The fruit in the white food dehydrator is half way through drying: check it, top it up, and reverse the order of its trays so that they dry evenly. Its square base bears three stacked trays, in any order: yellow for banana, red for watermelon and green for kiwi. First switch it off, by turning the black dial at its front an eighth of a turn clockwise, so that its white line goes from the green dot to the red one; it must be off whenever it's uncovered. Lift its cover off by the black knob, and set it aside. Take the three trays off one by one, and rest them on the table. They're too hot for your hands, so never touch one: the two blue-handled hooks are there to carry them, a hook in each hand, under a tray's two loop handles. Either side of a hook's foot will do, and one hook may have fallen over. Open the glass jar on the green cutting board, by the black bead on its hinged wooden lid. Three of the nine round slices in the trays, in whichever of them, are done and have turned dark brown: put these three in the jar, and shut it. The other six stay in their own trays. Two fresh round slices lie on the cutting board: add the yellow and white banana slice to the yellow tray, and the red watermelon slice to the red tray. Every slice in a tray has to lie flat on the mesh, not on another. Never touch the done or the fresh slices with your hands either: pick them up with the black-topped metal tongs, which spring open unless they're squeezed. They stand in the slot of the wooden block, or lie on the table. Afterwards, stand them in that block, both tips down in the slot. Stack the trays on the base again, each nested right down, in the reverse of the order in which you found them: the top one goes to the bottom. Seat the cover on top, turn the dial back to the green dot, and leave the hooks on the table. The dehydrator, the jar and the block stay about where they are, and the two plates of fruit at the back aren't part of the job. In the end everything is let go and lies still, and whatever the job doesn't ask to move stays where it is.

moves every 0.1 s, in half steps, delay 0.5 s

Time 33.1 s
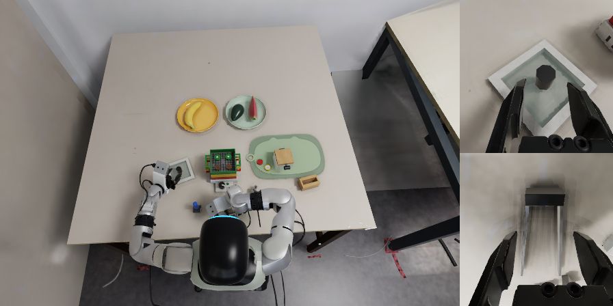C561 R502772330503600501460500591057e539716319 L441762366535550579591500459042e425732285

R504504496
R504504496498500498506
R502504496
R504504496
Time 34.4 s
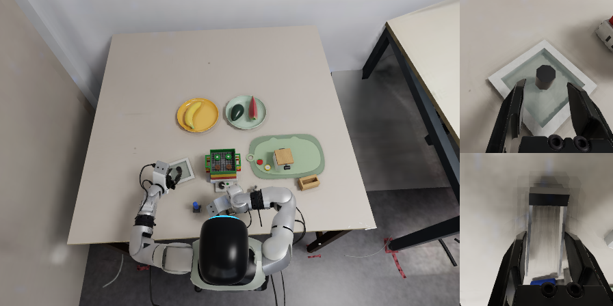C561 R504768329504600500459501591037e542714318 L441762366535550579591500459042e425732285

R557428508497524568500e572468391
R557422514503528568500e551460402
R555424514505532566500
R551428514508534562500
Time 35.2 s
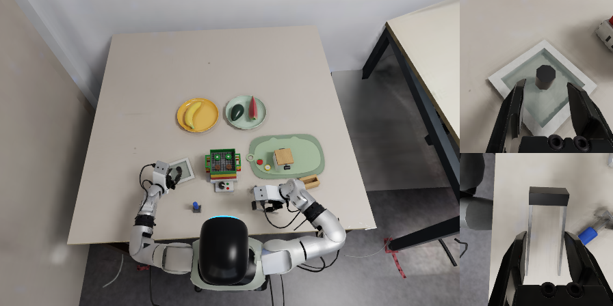C561 R529754326445583491489504599037e574709289 L441762366535550579591500459042e425732285

R545454539516534533500
R547466545514534531500
R548476549514538527500
R552482548512542525500
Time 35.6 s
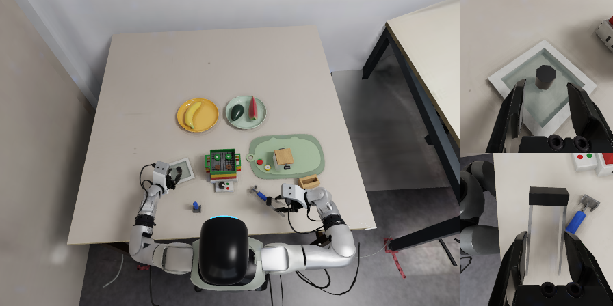C561 R539747326422563507512503599037e577704278 L441762366535550579591500459042e425732285

R562482556516550525500
R571482563518558527500
R577482567522566524500
R581482566524568522500
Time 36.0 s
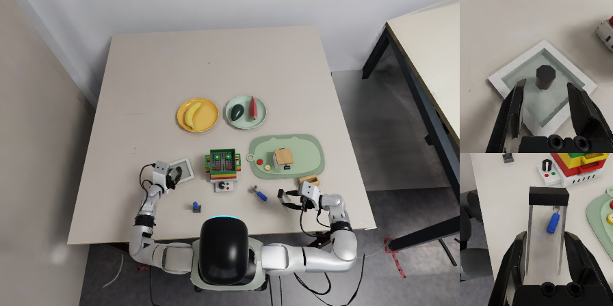C561 R547742331415546527531501595037e577705275 L441762366535550579591500459042e425732285

R581480564525568518500
R583480564525570514500
R578480558525566510500
R574480555525562508500
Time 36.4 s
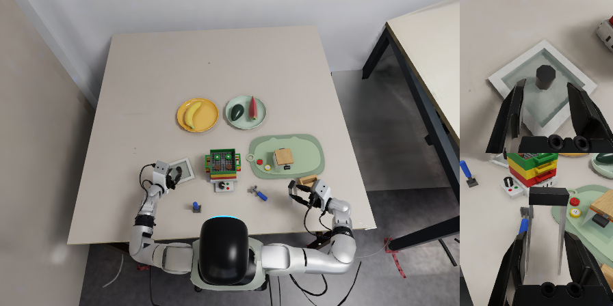C561 R556741340422530554557502582037e577711274 L441762366535550579591500459042e425732285

R557494540518546505500
R544508527514534501500
R525512512506518498500
R514504505502508498500
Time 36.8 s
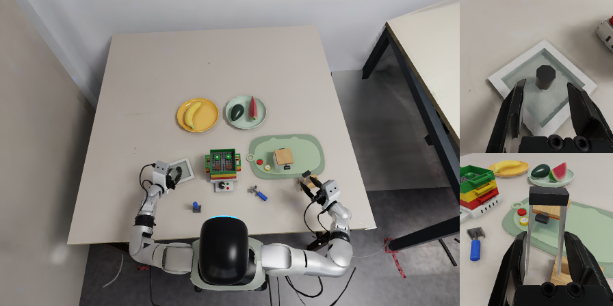C561 R569741350448515584585501553037e575717273 L441762366535550579591500459042e425732285

R510492501
R508490501
R508490501
R506490502
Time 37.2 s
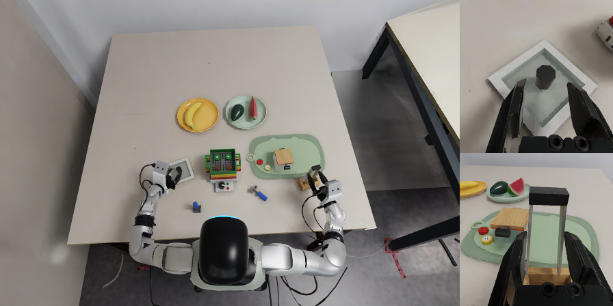C561 R578743357472504596596502528037e574722274 L441762366535550579591500459042e425732285

R506490502
R504492502
R504494500
R502496500
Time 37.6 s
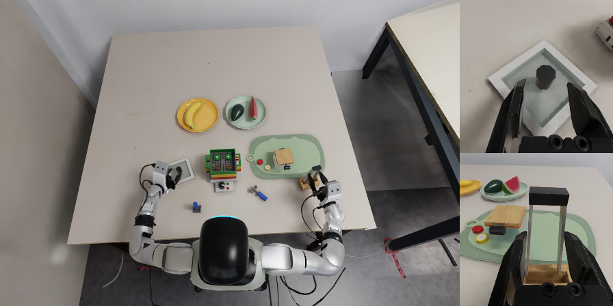C561 R578743357473505596596501527037e573723274 L441762366535550579591500459042e425732285

hold
hold
hold
R502506496
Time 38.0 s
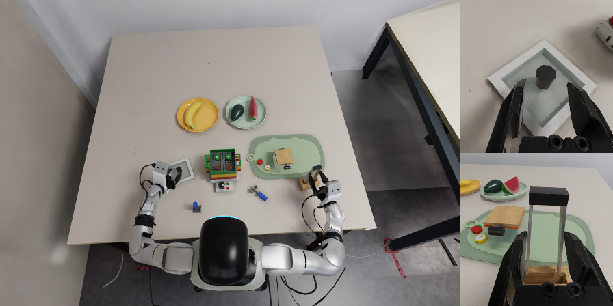C561 R579743357473505596596500527037e573723274 L441762366535550579591500459042e425732285

R504514494498498500500
R504512494
R502510496
R498518498
R500530500
R498542500
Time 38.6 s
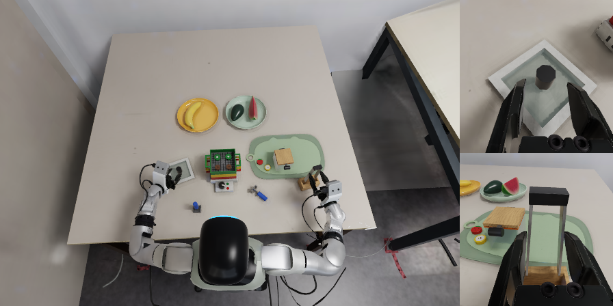C561 R579742357473504596596500527037e573723274 L441762366535550579591500459042e425732285

R498548498
R496550498
R496548498
R496534496
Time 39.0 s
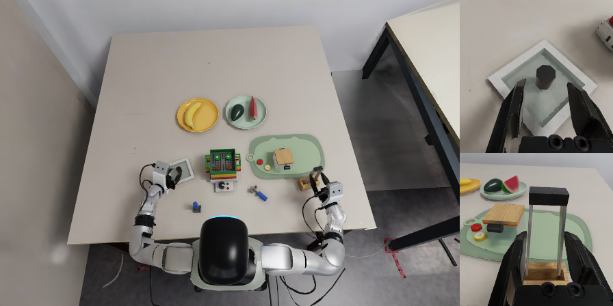C561 R580744356473504596596500527037e573724275 L441762366535550579591500459042e425732285

R494522496
R492512499
R492510499
R492510499
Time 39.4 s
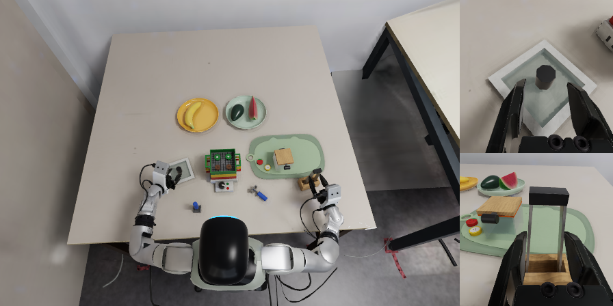C561 R580750357474503596596501526037e570729277 L441762366535550579591500459042e425732285

R492510499
R494510500
R496506500
R498504500
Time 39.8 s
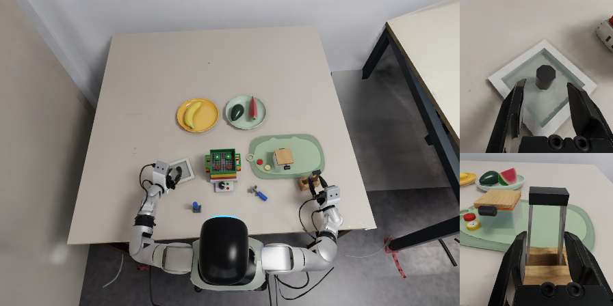C561 R580752356473504596596500527037e569730279 L441762366535550579591500459042e425732285

hold
hold
R498500500500500500522
R498500500500500500522
R500500500500500500513
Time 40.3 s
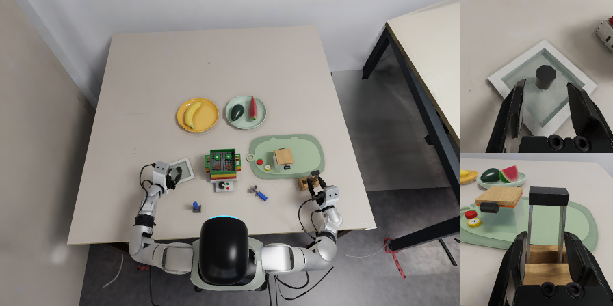C561 R580753356473505596596500527037e569731279 L441762366535550579591500459042e425732285

hold
hold
hold
hold
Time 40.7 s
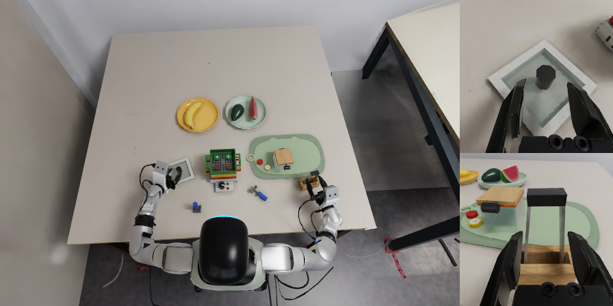C561 R579753356472505596596500528051e569731279 L441762366535550579591500459042e425732285

hold
hold
hold
hold
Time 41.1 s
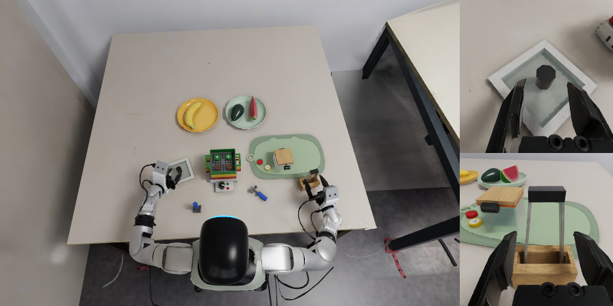C561 R579753356472505596596500528058e569731279 L441762366535550579591500459042e425732285

R508498471
R516498443
R507486437504496496500
R496474450509492491500
R458470473513480481500
R431472487516470471500
R404472501517460463478
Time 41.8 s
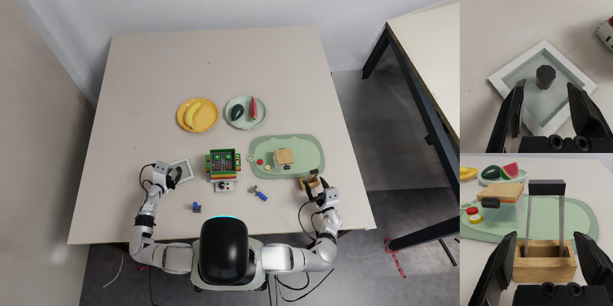C561 R580755353472507596596501528058e569730277 L441762366535550579591500459042e425732285

R394478500517456459478
R390478506521456458487
R390476510523456458500
R393478512525456460500
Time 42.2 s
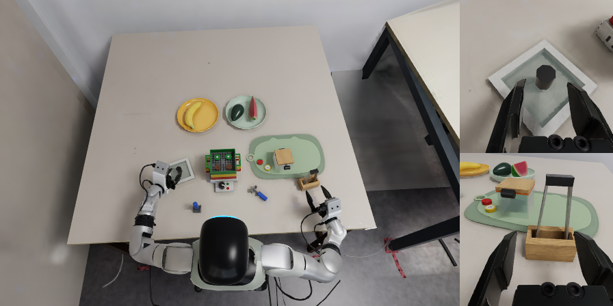C561 R577752345466506594594493534058e571728270 L441762366535550579591500459042e425732285

R394482508525456458500
R398484505529458460500
R402486503529458460500
R408486501531456462500
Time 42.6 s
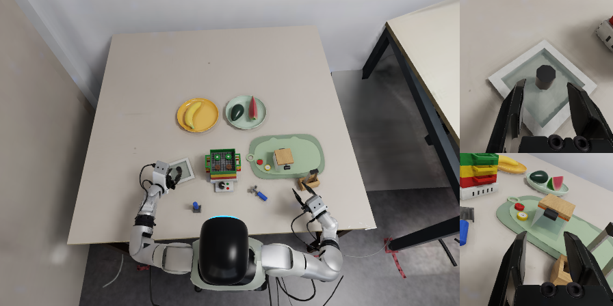C561 R559748346445506583577467554037e572726271 L441762366535550579591500459042e425732285

R412488496531456464500
R421496488531456464500
R428498481533456463500
R436500477534456465500
